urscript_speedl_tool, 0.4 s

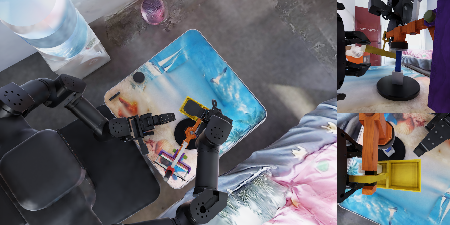R 171 1366 118, 0 100 5, 50 -4 86, 45. L 15 1387 149, 97 1 25, -1 100 0, 50. Camera 1497, 0 99 12, 100 0 0

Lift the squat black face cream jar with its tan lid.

speedl(in_tool([0.001, -0.004, 0.004, 0.01, 0.00, -0.01]), a=5) # right
rq_move(143) # right
speedl(in_tool([0.000, 0.000, 0.000, 0.00, 0.00, 0.00]), a=5) # left
rq_move(134) # left
